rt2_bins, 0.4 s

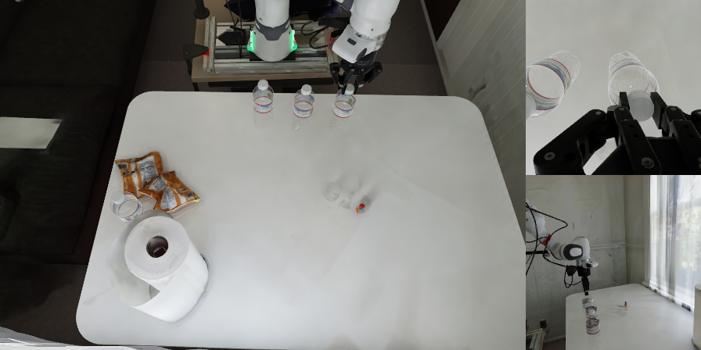R 359 208 189, 0 1 -100, 0 100 1, 28. Camera 1000 -37 924, -45 0 -89, 1 100 0

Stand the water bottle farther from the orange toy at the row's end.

0 127 127 139 127 127 128 89
